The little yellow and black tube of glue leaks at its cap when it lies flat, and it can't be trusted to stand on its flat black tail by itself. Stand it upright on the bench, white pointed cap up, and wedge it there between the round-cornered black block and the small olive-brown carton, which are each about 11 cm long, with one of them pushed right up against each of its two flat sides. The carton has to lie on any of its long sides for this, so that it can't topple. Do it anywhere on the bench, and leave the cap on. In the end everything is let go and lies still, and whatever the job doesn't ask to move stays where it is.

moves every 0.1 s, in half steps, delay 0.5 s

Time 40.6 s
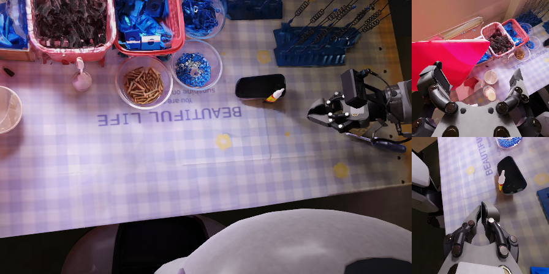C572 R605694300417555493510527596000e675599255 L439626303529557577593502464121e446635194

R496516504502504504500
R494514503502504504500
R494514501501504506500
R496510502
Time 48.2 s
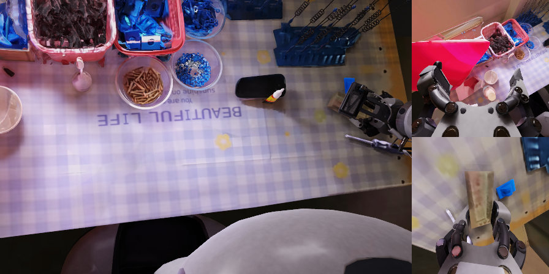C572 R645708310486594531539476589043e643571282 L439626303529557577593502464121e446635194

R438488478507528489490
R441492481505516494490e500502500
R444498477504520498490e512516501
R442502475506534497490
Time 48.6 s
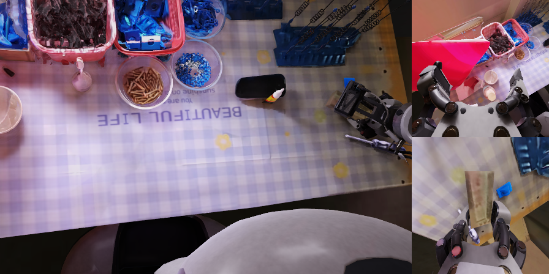C572 R639702308491594534543473586043e641564281 L439626303529557577593502464121e446635194

R425508463504536502490
R427510463504536504490
R435512464501536506490
R435512464501536508490
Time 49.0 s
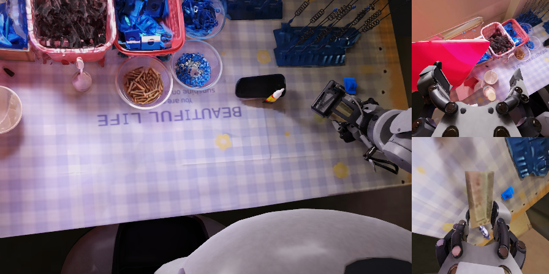C572 R630699305503592539554465577043e639564282 L439626303529557577593502464121e446635194

R441512469501538510490
R442514471499536510490
R448512479499534508490e446522521
R448512479499534510490e463526515
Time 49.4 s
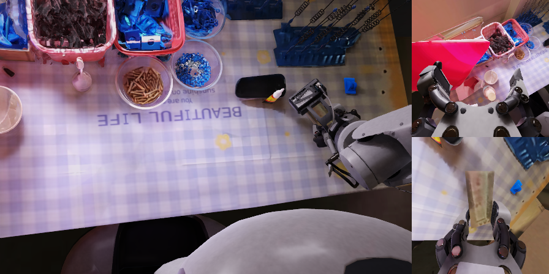C572 R618700300516590541572461557043e641572284 L439626303529557577593502464121e446635194

R451512484499532510490
R457512486499530510490
R471510489499522508490
R476510496497514506490e461492509
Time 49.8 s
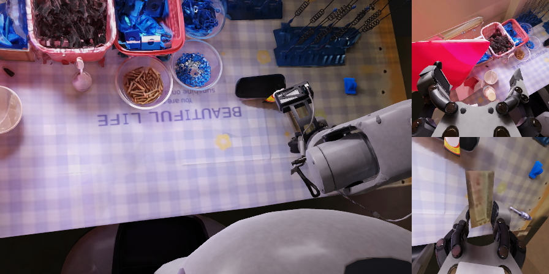C572 R608702293522591536588466533043e637581286 L439626303529557577593502464121e446635194

R480510500498510504490e445478513
R483504511502504500490
R486506505502506500490
R486506503500506502490e459486506
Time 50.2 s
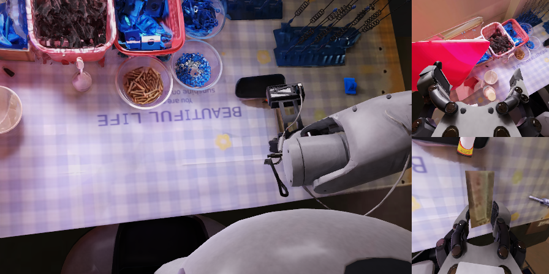C572 R600704290524592530595472512042e633586288 L439626303529557577593502464121e446635194

R484508501500506504490e449478506
R489504509
R489504507502504500490
R494502503e474490502
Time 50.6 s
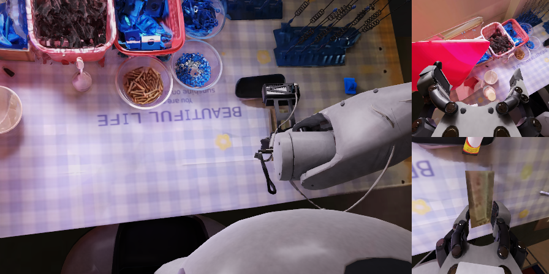C572 R596705290524593527596474505042e627585290 L439626303529557577593502464121e446635194

R496502502e476490500
R502500504
hold
hold
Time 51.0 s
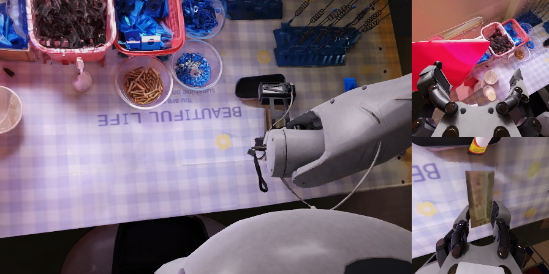C572 R593707290523594525597476501042e620583290 L439626303529557577593502464121e446635194

hold
hold
hold
R499504510
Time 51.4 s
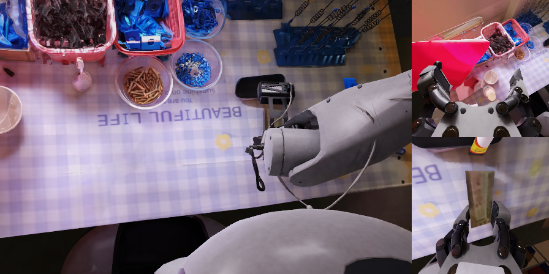C572 R593707290523594525597476500042e617582290 L439626303529557577593502464121e446635194

R498508518500498498490
R500508518e470488499
R501504508e466484499
R501500510
R501502512
R501504510
R501502508e480490498
R499502508e476488498
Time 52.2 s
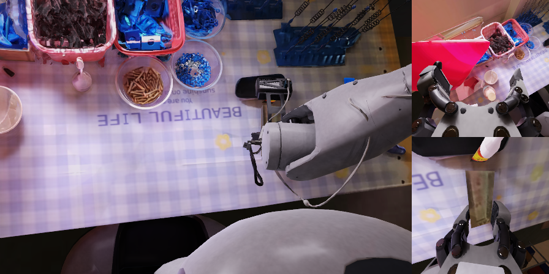C572 R592708292523594525597476500042e615581290 L439626303529557577593502464121e446635194

R499500510
R499500510
R501500510
R501500510
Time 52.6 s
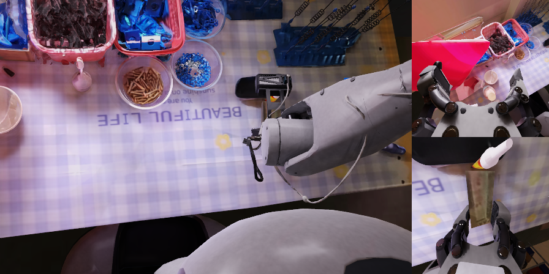C572 R593709294523594526597476500042e612580290 L439626303529557577593502464121e446635194

R499500508
R499500508
R499500508
R499500506
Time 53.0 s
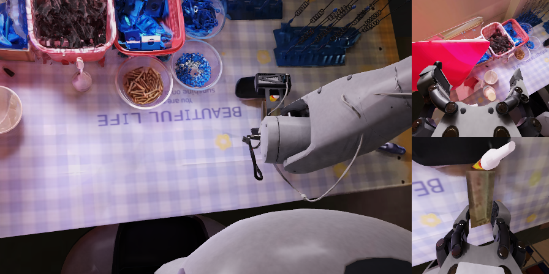C572 R593709295524594525597475501042e610579290 L439626303529557577593502464121e446635194

R499500506
R499500506
R499500506
R500500504
R500500504
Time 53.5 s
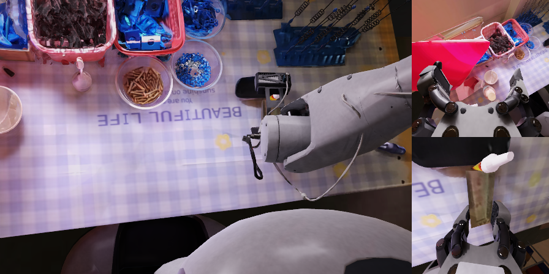C572 R593709295524594525597475501042e610579290 L439626303529557577593502464121e446635194

R500500504
R500500504
R500500504502500500522
R500500504502500500522
R500500502500500500519
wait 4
R497484494
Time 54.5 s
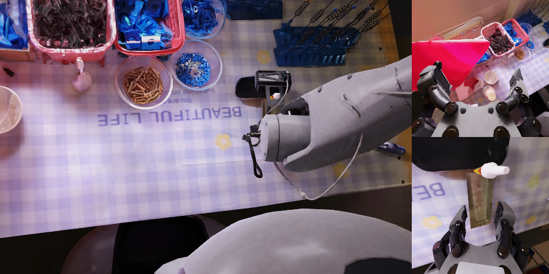C572 R592709296523594526597476500061e610579290 L439626303529557577593502464121e446635194

R493466489
R493448489
R499438490
R530438497e522430482
R558442501e536428477
R576458505
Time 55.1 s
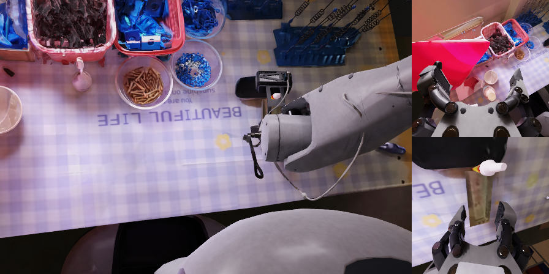C572 R592707295524594525597475500063e610577290 L439626303529557577593502464121e446635194

R566474504
R556482501
R544484502
R534488501
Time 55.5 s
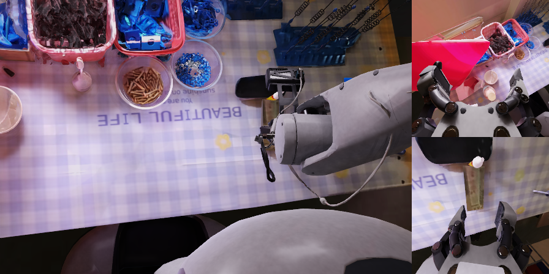C572 R595696293523594525597476501063e613566287 L439626303529557577593502464121e446635194

R528492500
R522494498
R518494498
R514494497
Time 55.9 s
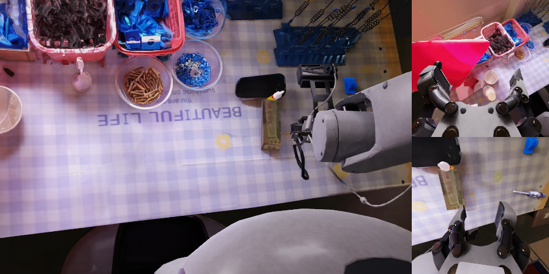C572 R607690294524594526597475501063e621558284 L439626303529557577593502464121e446635194

R514496499
R514496499
R514496499
R508496497
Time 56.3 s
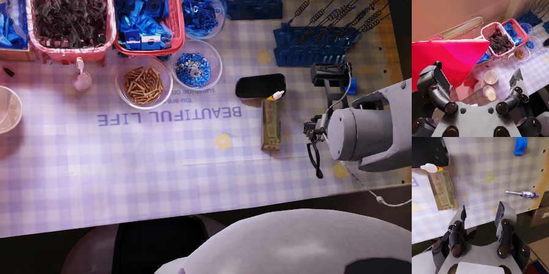C572 R613689295524594526597475501063e624556282 L439626303529557577593502464121e446635194

R504498496
hold
hold
hold
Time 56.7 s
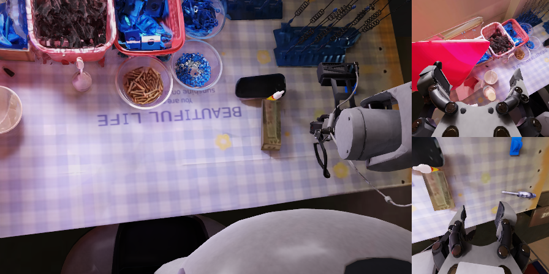C572 R616688295524594526597475501063e626554281 L439626303529557577593502464121e446635194

hold
hold
hold
hold
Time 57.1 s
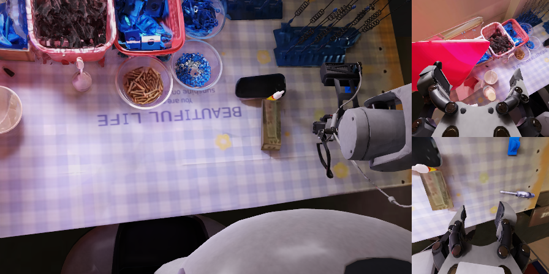C572 R617688295524594526597475501063e626554281 L439626303529557577593502464121e446635194

hold
hold
hold
hold
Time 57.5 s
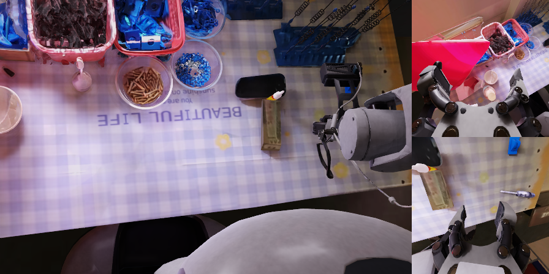C572 R617688295524594526597475501063e626554281 L439626303529557577593502464121e446635194

hold
hold
hold
hold
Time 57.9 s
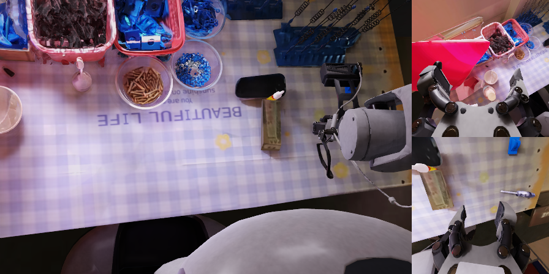C572 R617688295524594526597475500063e626554281 L439626303529557577593502464121e446635194

hold
hold
hold
hold
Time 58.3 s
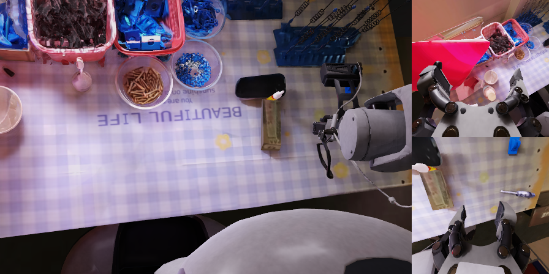C572 R617688295524594526597475500063e626554281 L439626303529557577593502464121e446635194

done
